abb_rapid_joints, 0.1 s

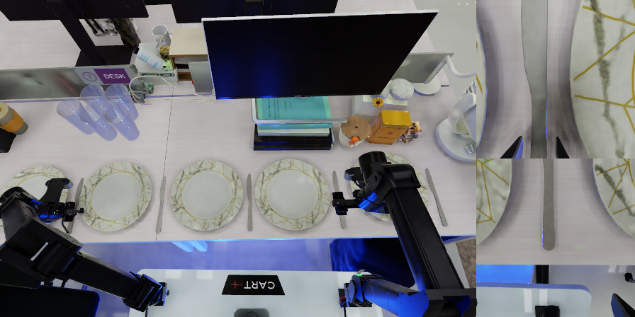R joints 2 79 68 -79 0 0, 221 -297 127, -1 0 -100, 2 -100 0, 87. L joints 56 116 82 -48 12 55, 249 622 17, 25 0 -97, 1 -100 0, 24. Camera 7 11 927, 43 4 -90, 0 -100 -4
T_ROB_R: MoveAbsJ [1.7,79.3,68.3,-79.3,0.2,0.5], vmax, fine, tool0;
T_ROB_R: g_MoveTo 86.5;
T_ROB_L: MoveAbsJ [56.4,115.6,82.0,-48.4,11.8,55.3], vmax, fine, tool0;
T_ROB_L: g_MoveTo 24.3;

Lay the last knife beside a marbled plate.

T_ROB_R: g_MoveTo 87.6;
T_ROB_L: MoveAbsJ [56.4,116.0,81.7,-48.0,12.4,55.2], vmax, fine, tool0;
T_ROB_L: g_MoveTo 25.4;
